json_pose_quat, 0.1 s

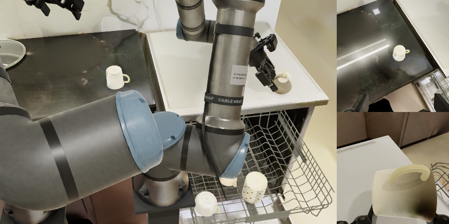R 370 -650 10, -42 -57 -71, -86 49 11, 66. L 304 42 374, 43 -21 -88, -42 -91 1, 88. Camera -593 -97 805, 74 -11 -67, -15 -99 0
{"right": {"position": [0.370, -0.650, 0.010], "rotation": [0.353, 0.483, -0.788, 0.144], "gripper": 0.066}, "left": {"position": [0.304, 0.042, 0.374], "rotation": [0.057, 0.946, -0.208, 0.241], "gripper": 0.088}}

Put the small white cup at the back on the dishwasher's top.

{"right": {"position": [0.369, -0.650, 0.006], "rotation": [0.353, 0.483, -0.788, 0.142], "gripper": 0.026}, "left": {"rotation": [0.057, 0.946, -0.209, 0.241]}}
